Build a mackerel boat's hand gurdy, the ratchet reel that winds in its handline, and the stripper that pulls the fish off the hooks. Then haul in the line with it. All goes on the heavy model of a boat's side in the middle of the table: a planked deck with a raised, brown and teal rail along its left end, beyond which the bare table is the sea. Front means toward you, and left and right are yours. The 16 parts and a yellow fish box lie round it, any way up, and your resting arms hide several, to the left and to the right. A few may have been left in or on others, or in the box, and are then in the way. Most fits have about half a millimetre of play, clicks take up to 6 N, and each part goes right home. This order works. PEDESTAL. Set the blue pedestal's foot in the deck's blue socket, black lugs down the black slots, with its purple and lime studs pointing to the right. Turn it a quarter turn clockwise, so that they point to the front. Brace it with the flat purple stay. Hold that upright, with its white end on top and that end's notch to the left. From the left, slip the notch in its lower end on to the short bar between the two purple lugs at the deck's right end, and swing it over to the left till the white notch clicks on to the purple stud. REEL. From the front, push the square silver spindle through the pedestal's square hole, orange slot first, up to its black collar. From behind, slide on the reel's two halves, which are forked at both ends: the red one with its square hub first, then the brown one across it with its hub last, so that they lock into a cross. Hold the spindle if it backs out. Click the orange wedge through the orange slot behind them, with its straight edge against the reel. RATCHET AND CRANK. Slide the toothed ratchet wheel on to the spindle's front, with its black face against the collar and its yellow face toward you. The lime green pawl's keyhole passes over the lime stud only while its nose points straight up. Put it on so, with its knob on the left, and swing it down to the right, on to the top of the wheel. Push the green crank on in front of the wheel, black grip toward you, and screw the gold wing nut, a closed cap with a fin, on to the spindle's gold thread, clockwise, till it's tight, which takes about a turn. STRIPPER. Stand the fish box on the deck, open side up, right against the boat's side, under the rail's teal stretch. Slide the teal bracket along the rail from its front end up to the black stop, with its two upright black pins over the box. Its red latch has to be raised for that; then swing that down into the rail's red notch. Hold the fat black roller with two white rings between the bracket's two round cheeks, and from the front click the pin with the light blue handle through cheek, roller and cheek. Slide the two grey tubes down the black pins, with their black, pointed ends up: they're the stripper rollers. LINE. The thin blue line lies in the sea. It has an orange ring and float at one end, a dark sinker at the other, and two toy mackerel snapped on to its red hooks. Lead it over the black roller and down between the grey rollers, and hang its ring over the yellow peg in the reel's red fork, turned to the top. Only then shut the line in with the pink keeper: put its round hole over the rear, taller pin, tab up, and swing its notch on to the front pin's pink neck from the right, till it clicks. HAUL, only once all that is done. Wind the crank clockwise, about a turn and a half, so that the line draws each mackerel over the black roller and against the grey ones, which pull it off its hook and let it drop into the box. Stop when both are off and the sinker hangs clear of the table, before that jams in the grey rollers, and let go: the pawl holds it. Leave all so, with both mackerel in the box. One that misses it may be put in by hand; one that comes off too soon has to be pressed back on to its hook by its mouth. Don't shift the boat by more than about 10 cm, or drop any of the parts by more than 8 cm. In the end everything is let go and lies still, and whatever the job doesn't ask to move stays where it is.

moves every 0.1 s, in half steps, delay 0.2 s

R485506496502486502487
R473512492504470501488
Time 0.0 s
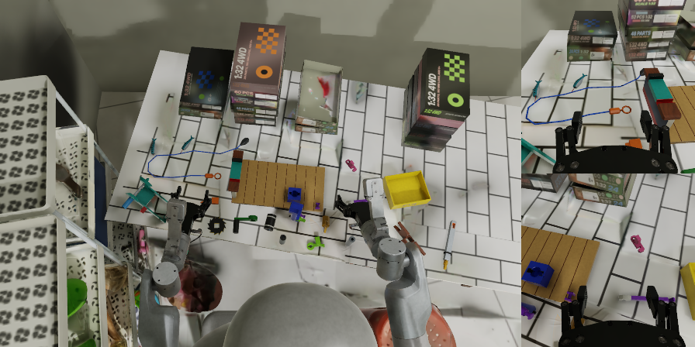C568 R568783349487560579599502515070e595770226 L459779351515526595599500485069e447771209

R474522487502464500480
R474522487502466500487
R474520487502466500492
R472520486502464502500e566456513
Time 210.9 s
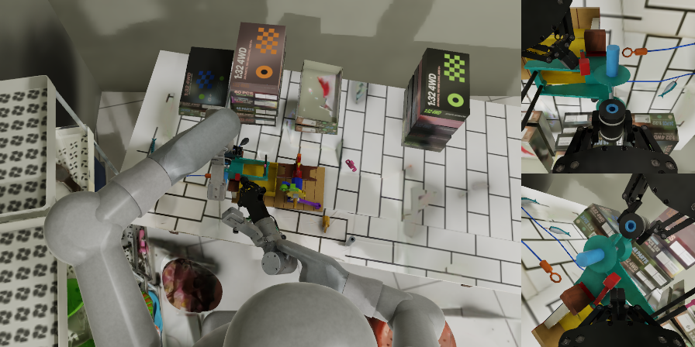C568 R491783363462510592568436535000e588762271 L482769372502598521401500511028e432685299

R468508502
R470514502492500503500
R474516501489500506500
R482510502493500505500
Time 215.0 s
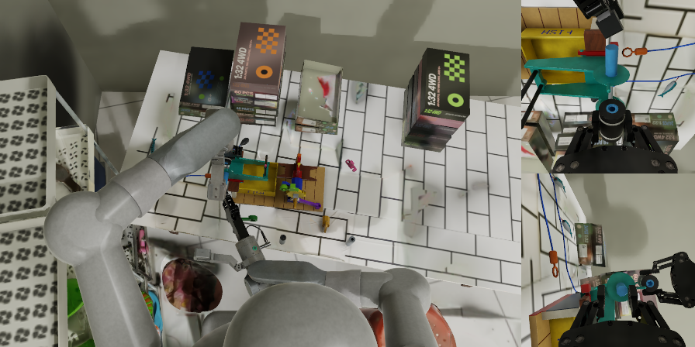C568 R478782351458497590511401502027e579755281 L482769372502598521401500511028e432685299

R499490504e499504496
R498492502
hold
R500496502
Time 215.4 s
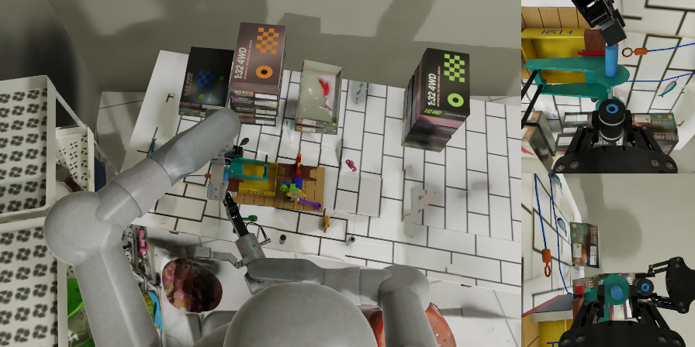C568 R478780353457495590508400498027e579754283 L482769372502598521401500511028e432685299

R500496502
R500496502
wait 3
R503498520
R505498536498498500500
R507498539
R506498533
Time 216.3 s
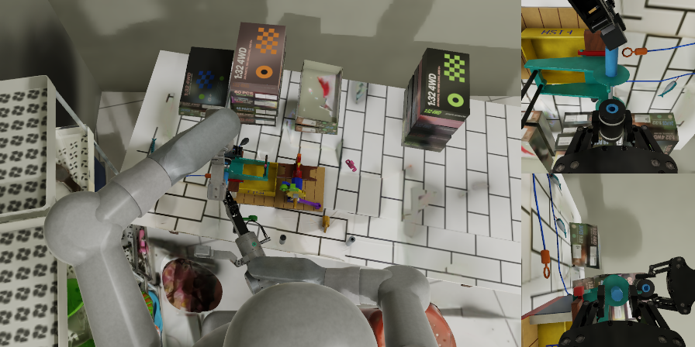C568 R478780355457495590508400499027e579754283 L482769372502598521401500511028e432685299

R504500528
R501498522
R500498512500500500478
R501500504500500500478
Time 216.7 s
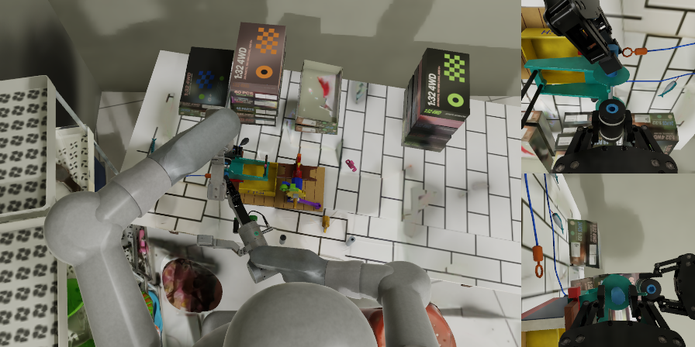C568 R479780361456495590508400499027e579753284 L482769372502598521401500511028e432685299

R498500500500500500487
R498500500500500500493
R498500500500500500493
R500500500500500500493
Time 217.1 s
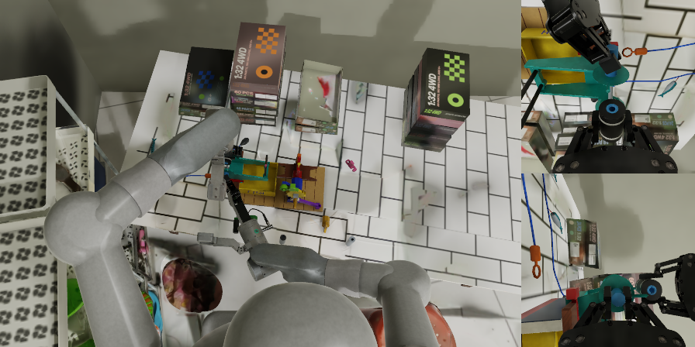C568 R479780362456495590508400499013e579752285 L482769372502598521401500511028e432685299

R499500494
R498500488
R498500486
R498500486
R498500484
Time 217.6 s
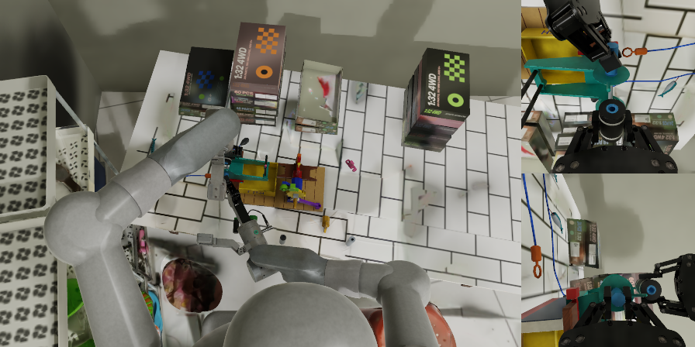C568 R479780361457495590508400499013e579752285 L482769372502598521401500511028e432685299

R498500486
R499500492
hold
hold
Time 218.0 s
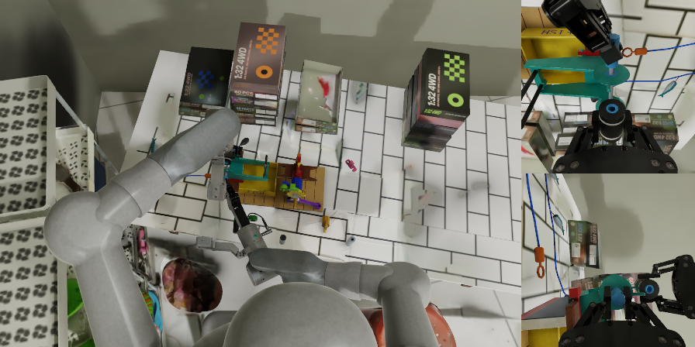C568 R479780359457495590508400499013e579753284 L482769372502598521401500511028e432685299

hold
R498500482
R496500468
R495500460
R495500462
R497500474
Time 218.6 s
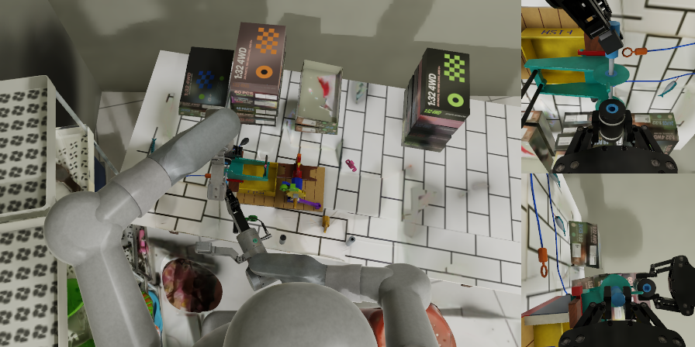C568 R478780355457495590508400499013e579754283 L482769372502598521401500511028e432685299

R497502480
R497500480
R497500480
R498500482
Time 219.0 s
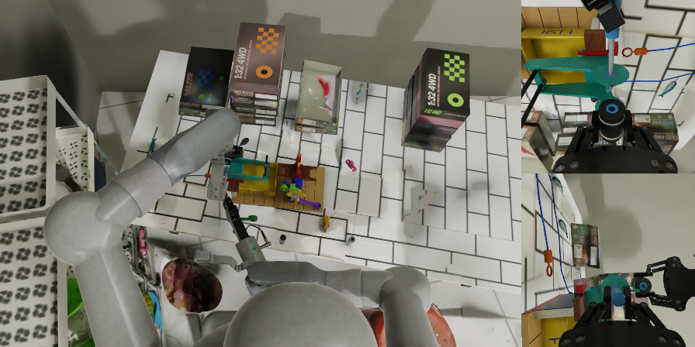C568 R478780350457495590508400499013e580755282 L482769372502598521401500511028e432685299

R499500490
R498502488
R498500486e504512485
R498500484e504512485
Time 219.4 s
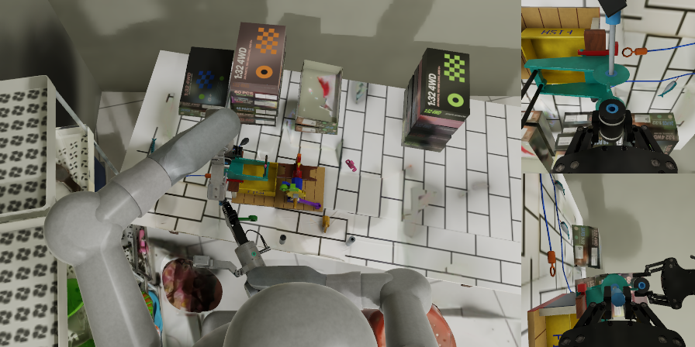C568 R478780347457495590508400499013e580756281 L482769372502598521401500511028e432685299

R499500490
hold
hold
hold
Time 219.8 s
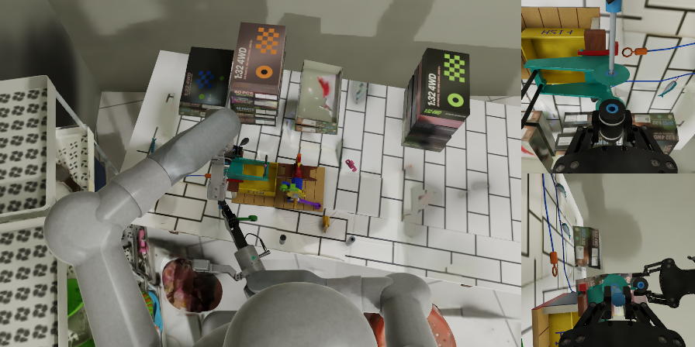C568 R477780345456495590508400499013e580757279 L482769372502598521401500511028e432685299

hold
L500510498
L500520498
L499528496
L497530494
L497530494
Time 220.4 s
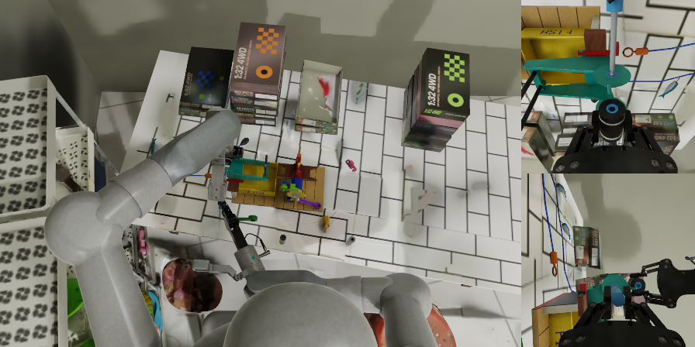C568 R477780345456495590508400499013e580758279 L482771373502597522401500511028e432686300

L497528496
L497526496
L496530497
L496530497
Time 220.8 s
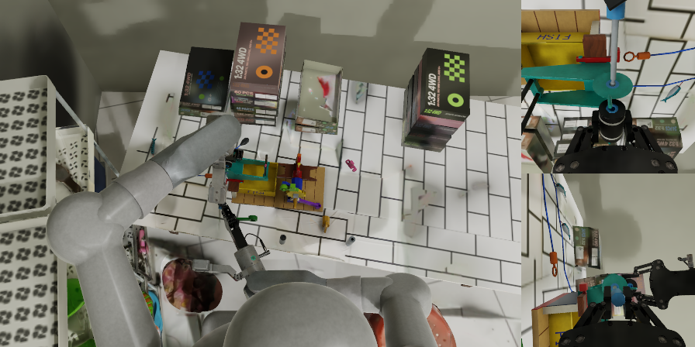C568 R477780345456495590508400499013e580758279 L482774372503597522401500511028e432688300

L496530497
L496532497
L496536497
L493534495
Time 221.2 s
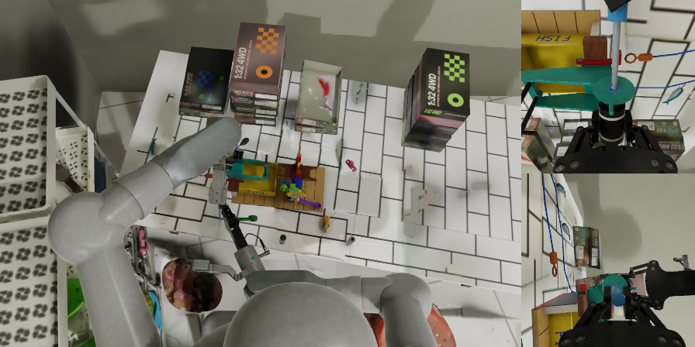C568 R477780345456495590508400499013e580758279 L482776373503597523401500511028e432689300

L500500500500500500490
L500500500
L498498500
hold
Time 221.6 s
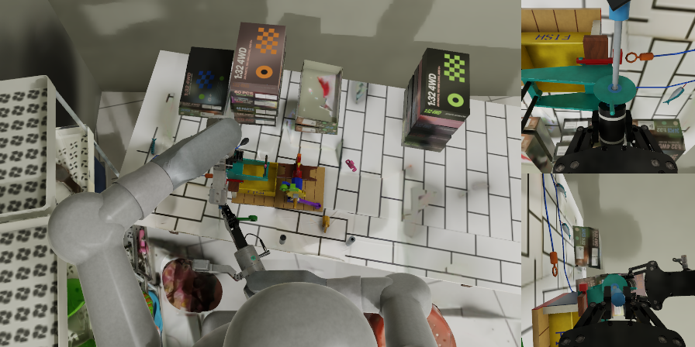C568 R477780345456495590508400499013e580758279 L482777373503597524401501511028e432689300

hold
hold
hold
L496486501496498503490
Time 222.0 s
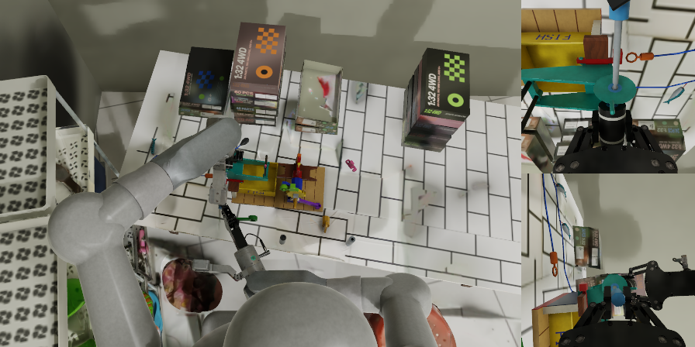C568 R477780345456495590508400499013e580758279 L482776373503597523401501511028e432689300

L494474501494498503490
L484470502
L472474500
L475486493
L486496488
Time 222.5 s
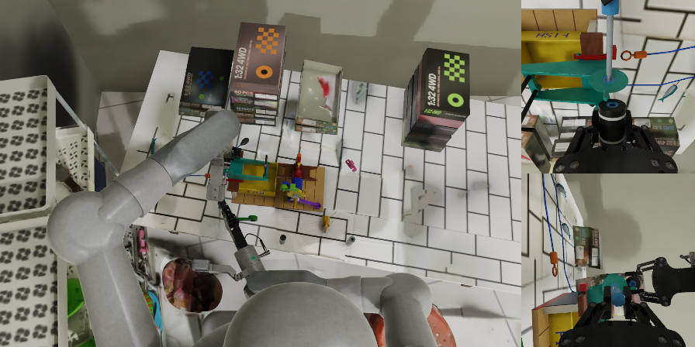C568 R477780345456495590508400499013e580758279 L480772373502598521401500511028e432687300

L494502485
L494500485
L494500487
L495502493
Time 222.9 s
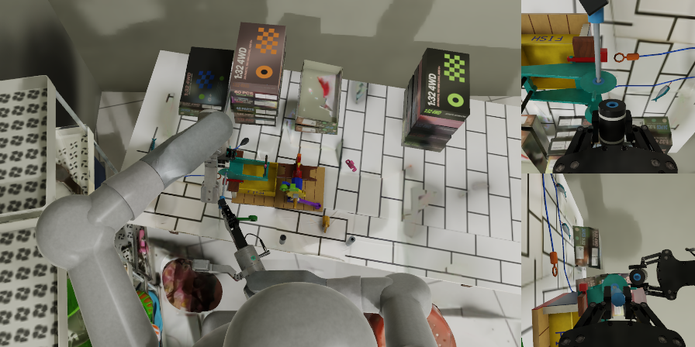C568 R477780345456495590508400499013e580758279 L478771370502598521401500511028e428686298

L496502497
hold
hold
hold
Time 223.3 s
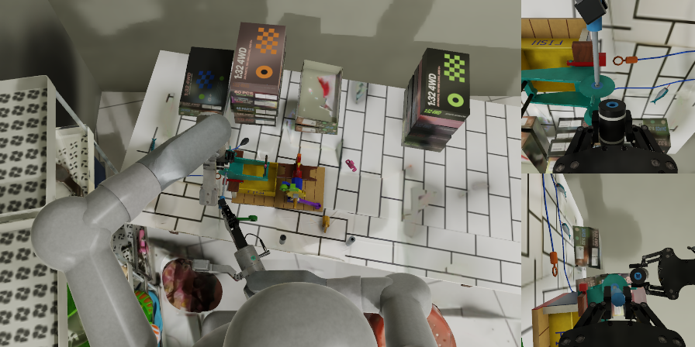C568 R477780345456495590508400499013e580758279 L477771369502598521401500511028e427685297

hold
L500508502
L500514502
L502516500
L504514497
L504512497
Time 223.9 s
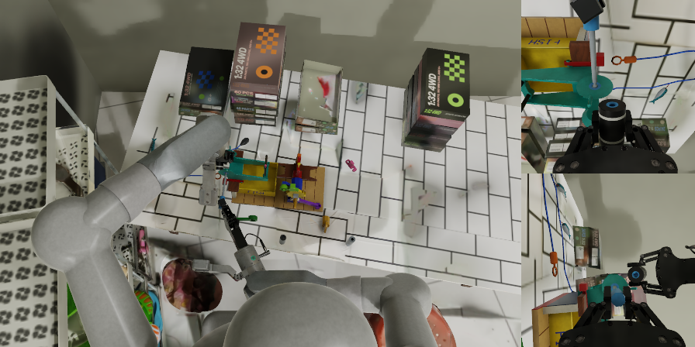C568 R477780345456495590508400499013e580758279 L476772370502598521401500510028e427686298

L502512498
L502512498
L504512499
L504514499
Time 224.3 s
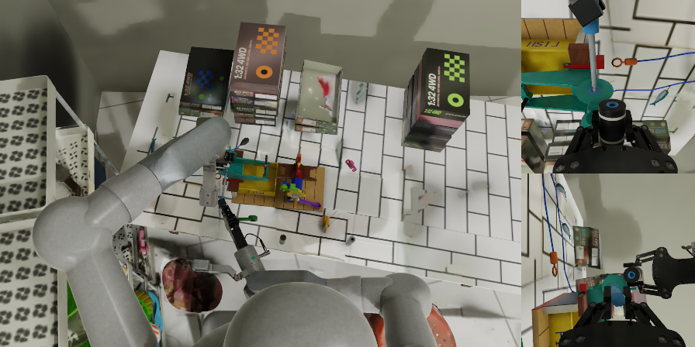C568 R477780345456495590508400499013e580758279 L476773370502598521401499510028e427687298

L506512497
L507510495
L509508493
L509508493
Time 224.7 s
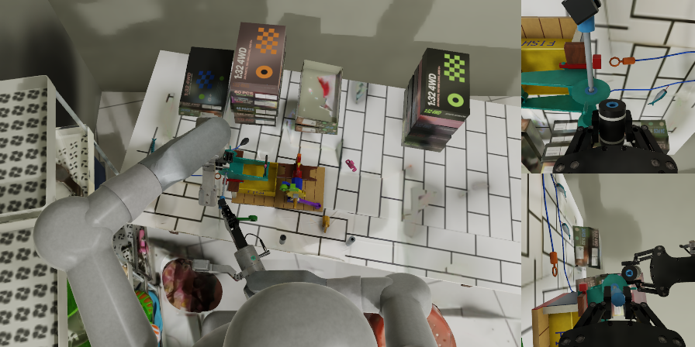C568 R477780345456495590508400499013e580758279 L476774370501598522401499510028e427687298

L509510493
L509508493
L509508493
L509508493
L509508493
L509508493
L509508493
L509508493
L509508493
L507504495
L507498495
L507500495500500498507
L506500497
L506502497
L506502497
L506502497
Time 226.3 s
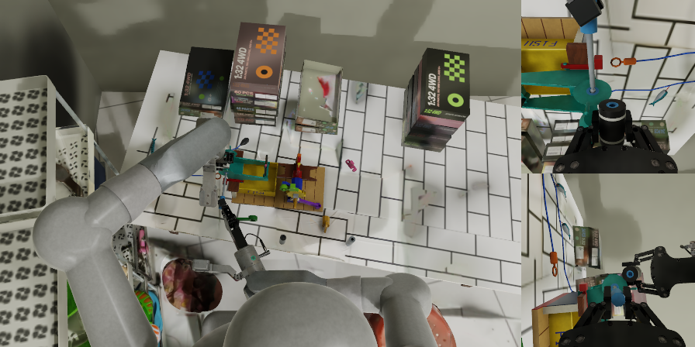C568 R477780345456495590508400499013e580758279 L476774370501598522400499510028e427687298

L506502497
L506504497
L508506497
L508508497
L507508495
L509510495
L509508495
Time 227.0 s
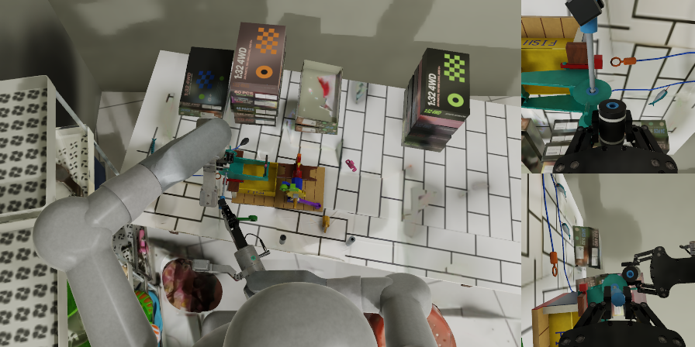C568 R477780345457495590508400499013e580758279 L476774370501597522400499509028e427687298

L509508493
L507506493
L507506493
L507506495
L507506495
L505504495
L505504495
L505504495
L505502495
L505502495
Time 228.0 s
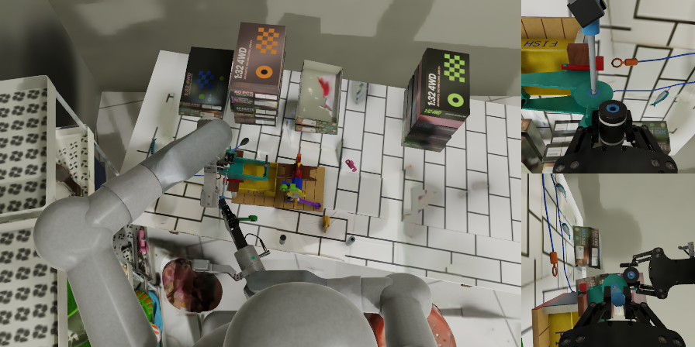C568 R477780345456495590508400499013e580758279 L477775370501597522400499509028e427687298

L504502497
L504502497
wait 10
L498500500500500500490
hold
hold
hold
hold
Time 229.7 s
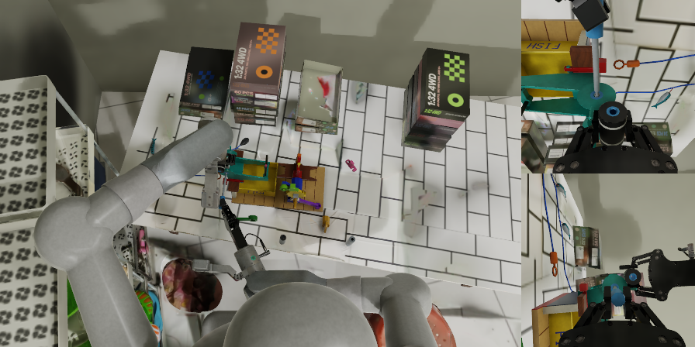C568 R477780345456495590508400499013e580758279 L477775369502598522400500510027e428687298

L489498510493500505490
L480496517487498508490
L480496519493498509490
L481502521497498510490
L482506519495498511490
L484508518495498509490
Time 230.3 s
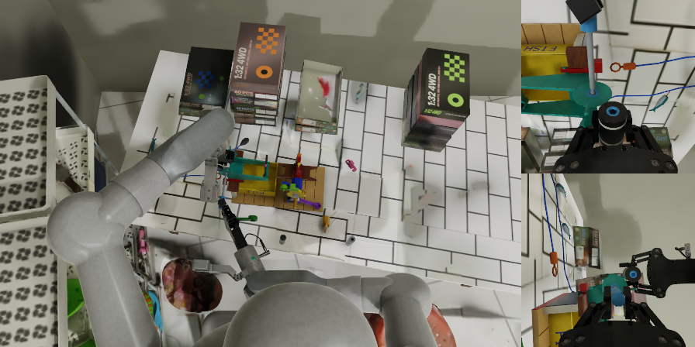C568 R477780345456495590508400499013e580758279 L476776371499599514401497510027e433688300

L484506516495498509490
L489506512499498506490
L495506511
L497506508
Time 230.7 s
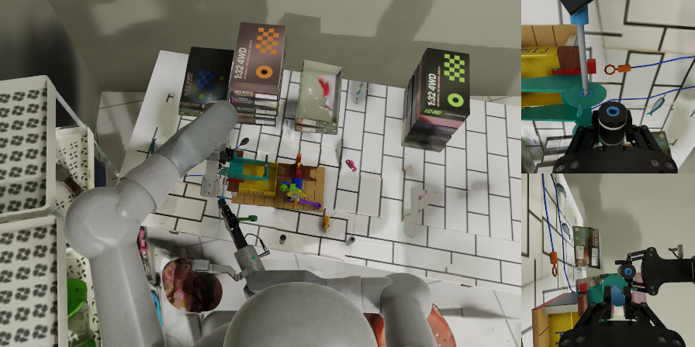C568 R477780345456495590508400499013e580758279 L475778372495599510401494510027e438690303

L495502509
L495498507
L495496505
L495496505
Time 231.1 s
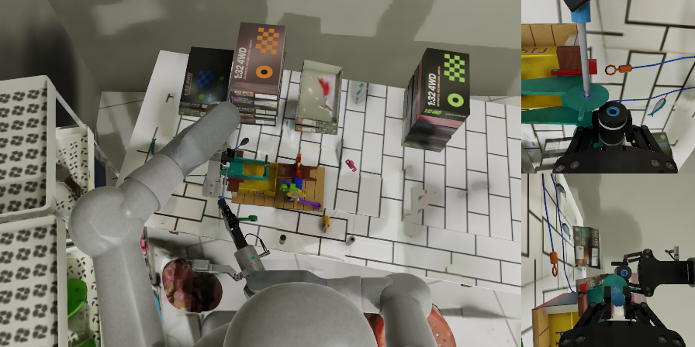C568 R477780345456495590508400499013e580758279 L475779373494599510401493510027e439692303

L493496505
L493496505
L495496505
L495496505
L495496505
L496496503
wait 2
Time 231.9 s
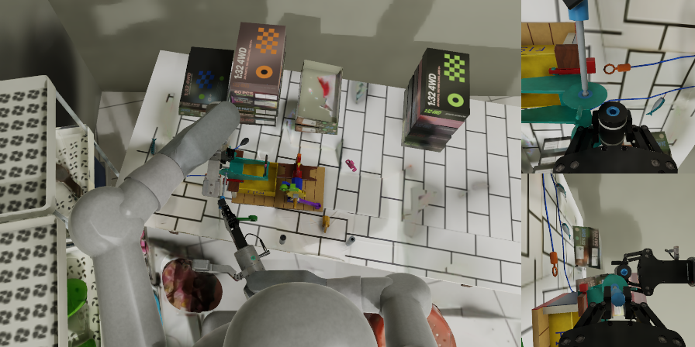C568 R477780344456495590508400499013e580758279 L475779373493599511401492510027e439692303

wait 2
L500502502506500499490
L500502502512500498490
L506504497508500499490
L508504497
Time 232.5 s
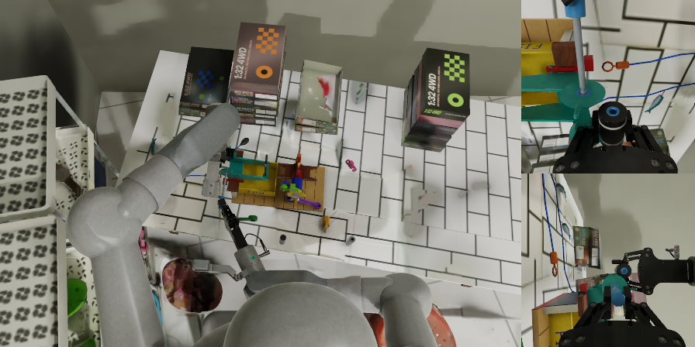C568 R477780344456495590508400499013e580758279 L474779374493599514401492509027e438691303

L510506499
L512508498
L508506497
L504504497
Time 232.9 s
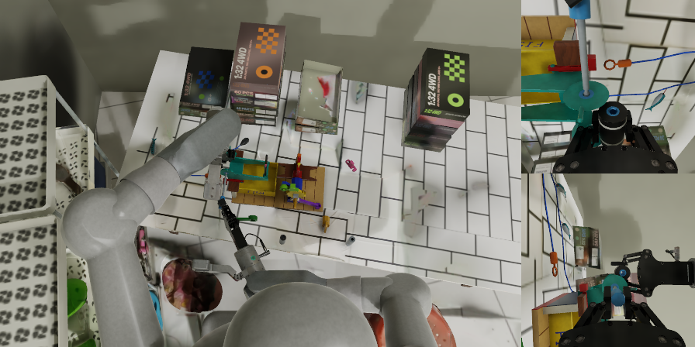C568 R477780344456495590508400499013e580758279 L475780374493598516401492509027e437691302

L504502497
L504502497
L502502498
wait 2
L502502498500502500490
L502500498500504502490
L504500499
L504502499
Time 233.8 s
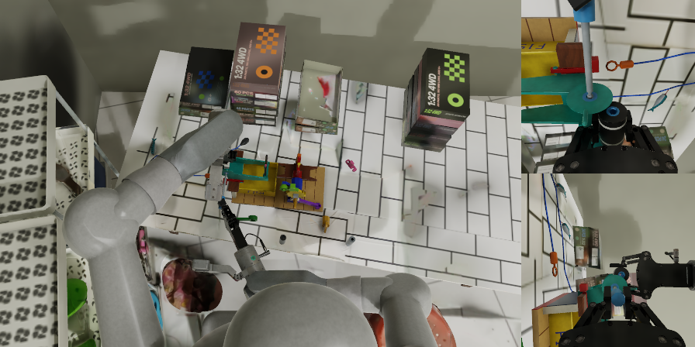C568 R477780344456495590508400499013e580758279 L476780374493598516401491510027e437691302

L504504499
L504504499
L504502499
hold
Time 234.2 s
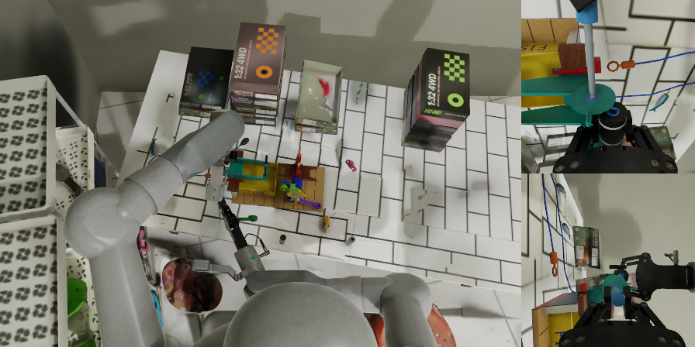C568 R477780344456495590508400499013e580758279 L477780373493598516401491511027e438691303

hold
hold
L504504499
L508506499
L508508499
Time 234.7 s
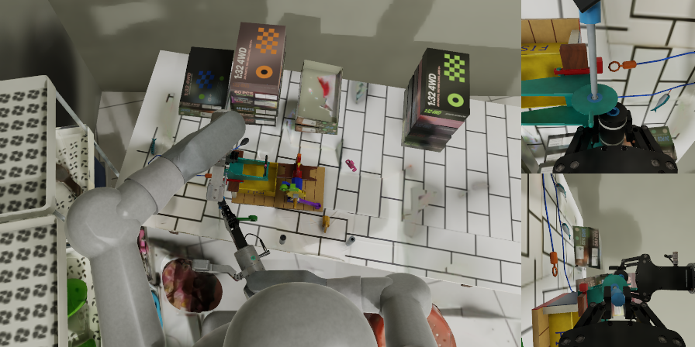C568 R477780344456495590508400499013e580758279 L477781373493598516401491511027e438691303

L508508499500498500490
L510508499
L510508499
L510508499502500498490
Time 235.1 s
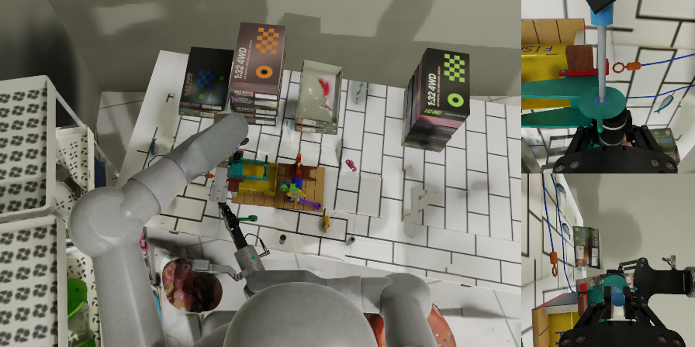C568 R477780344456495590508400499013e580758279 L479782373493598517401491510027e439692303

L508508499
L504506499
hold
hold
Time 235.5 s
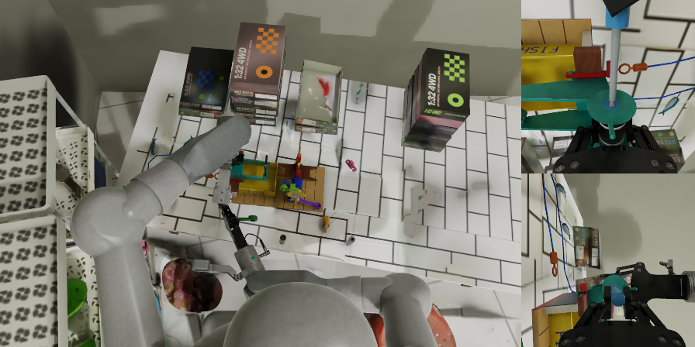C568 R477780344456495590508400499013e580758279 L481783373494598517401492510027e440693303

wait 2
R502500502500498500490 L502498500
hold
R503500506
R501502508
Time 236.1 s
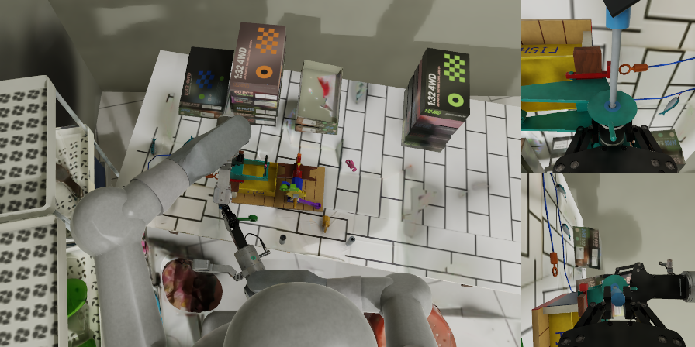C568 R477780345456495590508400499013e580757279 L481784373494598517401492510027e440693303

R501502510
R502500512
R502500512
R502500512
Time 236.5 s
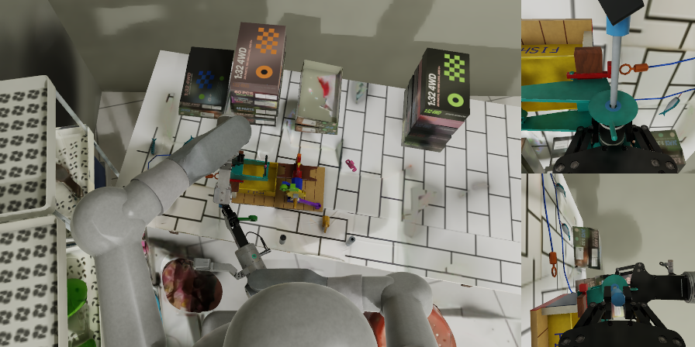C568 R477780346456495590508400499013e581757279 L481784373494598517401492510028e440693303

R501500508
R501500504e503504494
Re503506494
hold
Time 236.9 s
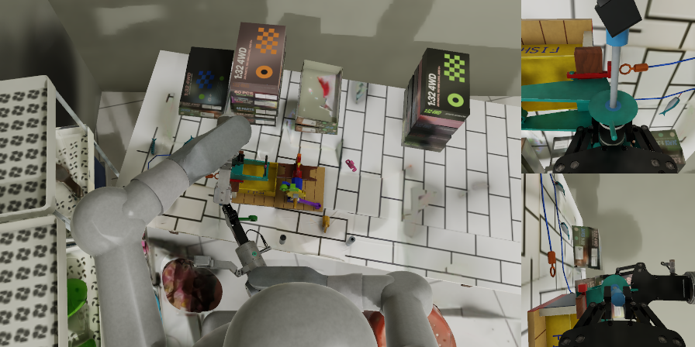C568 R478780347456495590508400499013e581757280 L481784373494598517401492510028e440693303

hold
hold
R501500510
R502500518
R503500522 L502500500500500500515
